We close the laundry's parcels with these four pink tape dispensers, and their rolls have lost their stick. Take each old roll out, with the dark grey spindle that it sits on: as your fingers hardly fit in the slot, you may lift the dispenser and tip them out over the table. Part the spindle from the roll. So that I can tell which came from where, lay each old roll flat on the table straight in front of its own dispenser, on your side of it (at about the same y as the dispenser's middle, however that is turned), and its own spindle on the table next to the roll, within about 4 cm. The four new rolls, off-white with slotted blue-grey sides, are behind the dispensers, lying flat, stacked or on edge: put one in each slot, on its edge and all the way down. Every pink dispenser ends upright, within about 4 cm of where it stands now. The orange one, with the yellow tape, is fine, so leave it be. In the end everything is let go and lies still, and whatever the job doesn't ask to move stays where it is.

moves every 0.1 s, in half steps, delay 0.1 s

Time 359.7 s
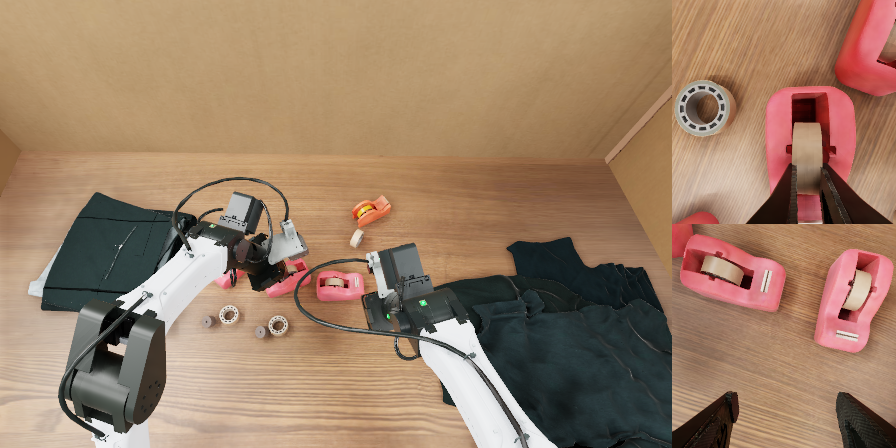C560 R524691316487592537595501531057 L474709339544588516542496410020

L500500500500500500509
hold
hold
hold
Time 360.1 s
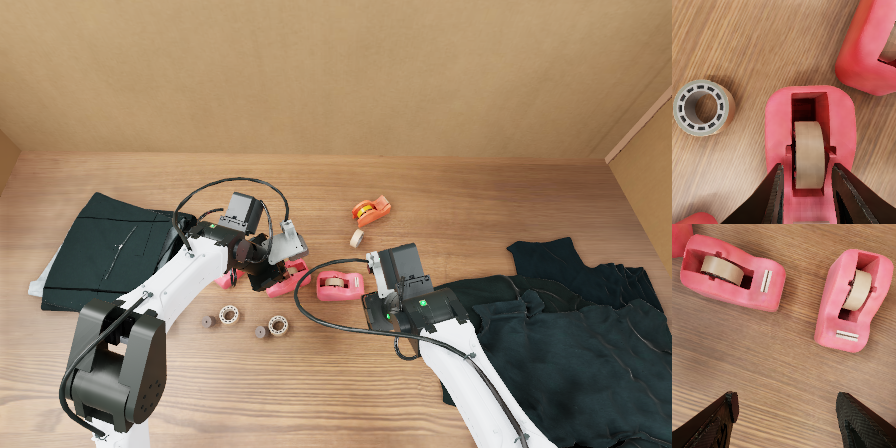C560 R524691316487592537595501531057 L474709339544588516542495410029

L505468512506500497500
L507440523512500495500
L507408523514498495500
L504382523517496495500
R489504512493504504485 L483376493516478497500
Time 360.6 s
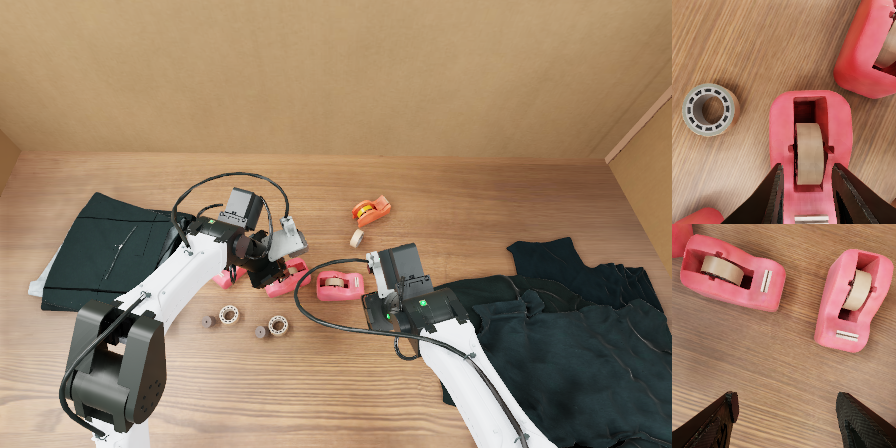C560 R524691316487592537595501531057 L474705339543589515543494410029

R476508524485506511485 L466372477517458498500
R440518562466516525493 L438394437508430500500
R407524588453522540500 L417430413501410504500
R393532596449526548500 L406462401493400507500
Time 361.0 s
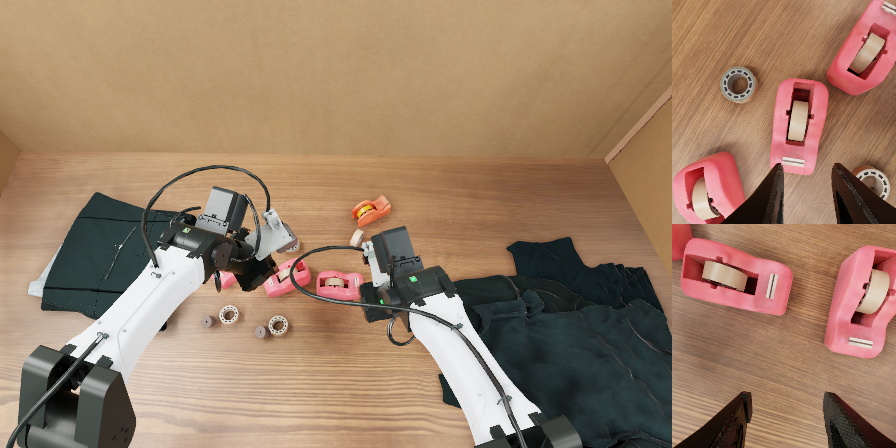C560 R518695324483596522596512524043 L467690330536588529565498424029

R393534585451528550500 L403474407492394510500
R418534555465522539500 L422494431495412510500
R439534534480516529500 L436514447497432508500
R463526509489510518500 L456520472498458504500
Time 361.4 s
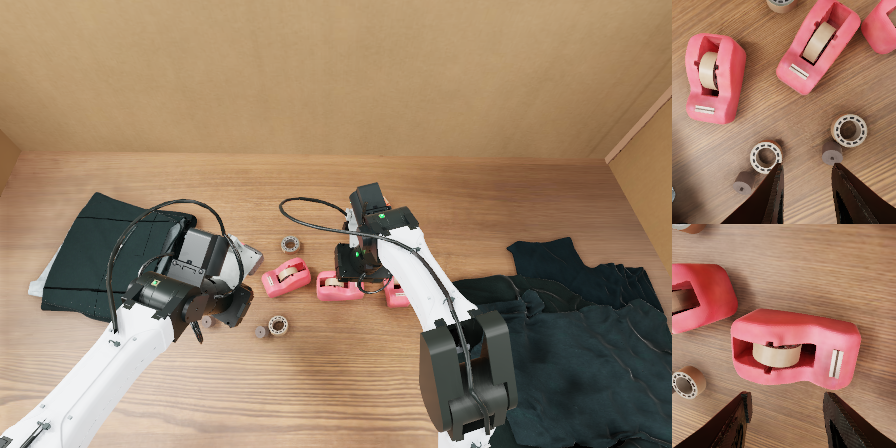C560 R505702334468595504594532509043 L455690315517592535591499459029

R473518508495506512500 L474514491503474503500
R483510505497504508500 L487494504508486500500
R489510502494502505500 L490488504508492500500
R492512500496502504500 L491486502507496502500
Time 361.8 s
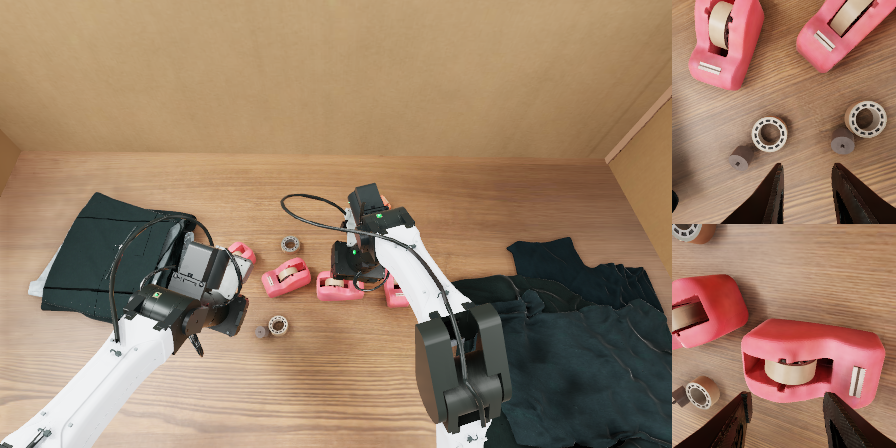C560 R504703335464593505593535506043 L453693314512593535595499468029

R492512500 L494486503508496500500
R492508500 L494484503508498500500
R492508500 L494484503508498500500
R492508500 L494484503508498500500
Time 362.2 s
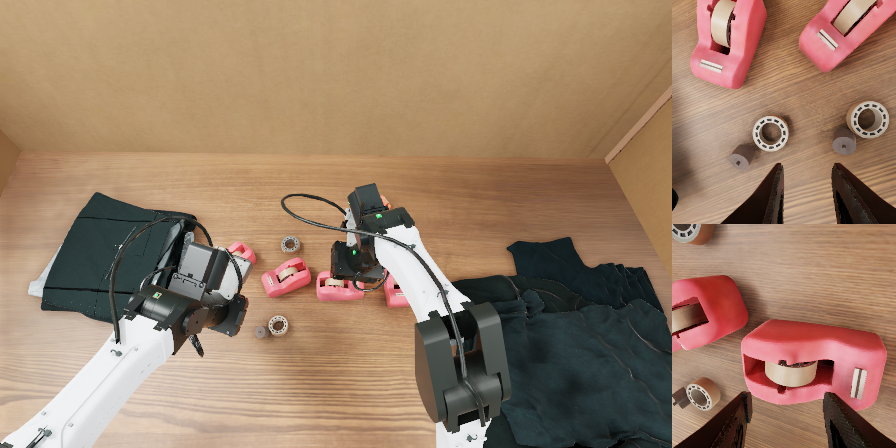C560 R503703335464593505593536505043 L453693314512593535595500468029

R492508500 L494484503508498500500
R492508500 L494484503508498500500
R492508500 L494484503507498499500
R493508498 L494484503507498499500
R494506500 L496486501506498500500
R496502501 L496488501
R496502501 L496488501
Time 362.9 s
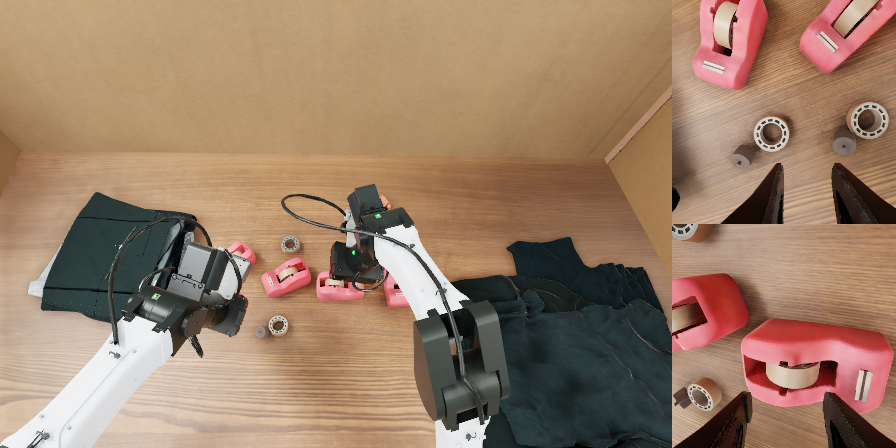C560 R503704335463593504593537504043 L453693314512593536595500469029

R496502501 L496488501
R497502503 L496488501
L497490503
L499496501
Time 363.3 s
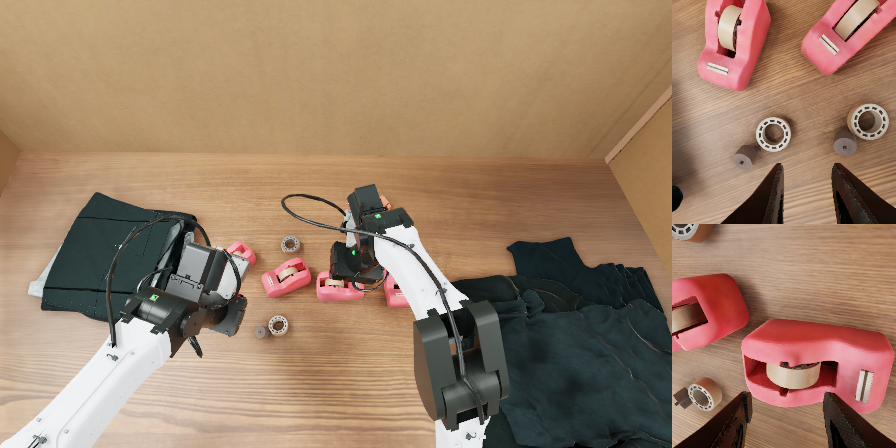C560 R503704335463593503593537504043 L452691314512592538595501469029

hold
hold
hold
hold
R497498503
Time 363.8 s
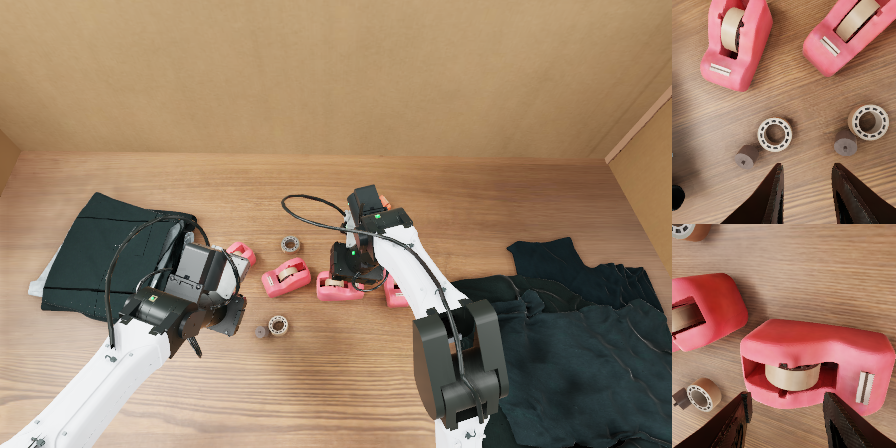C560 R503705335463593503593537504043 L452691314512592538595501469029

R499498501
R499498501
R496502501
R493508501
R490510501
R492512500499498499500
R496514498
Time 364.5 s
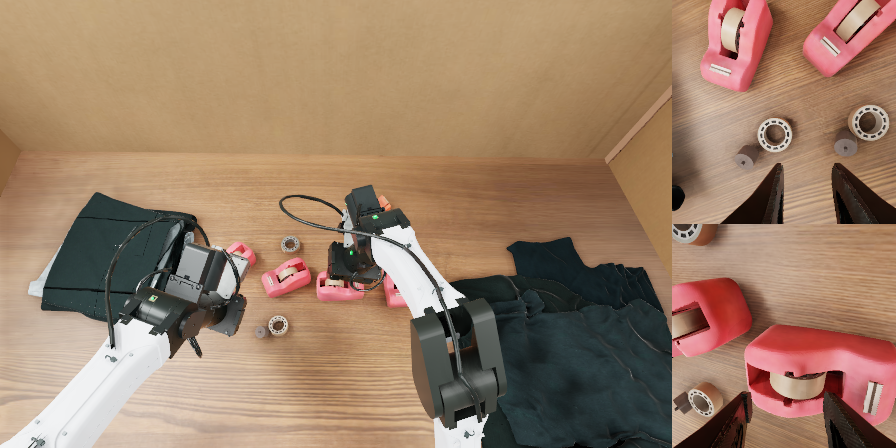C560 R501706335463593504593537505043 L452692314512592538595501469029

R499514499497498500500
R501508499
R501504499
hold
